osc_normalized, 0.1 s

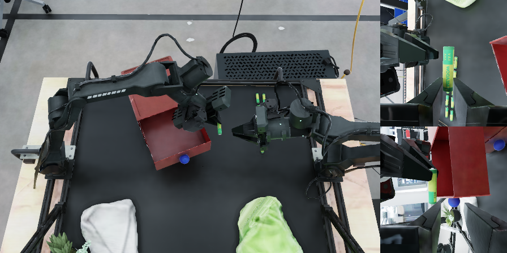R 43 -129 239, 1 97 -24, 0 -24 -97, 22. L 72 -73 255, -21 -67 -71, -4 74 -68, 9. Camera -309 -5 1037, 42 1 -91, 1 -100 -1

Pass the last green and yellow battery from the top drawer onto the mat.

[-0.004, 0.004, 0.003, 0.007, 0.000, -0.002, 0.42, 0.000, 0.000, 0.000, 0.000, 0.000, 0.000, 1.00]
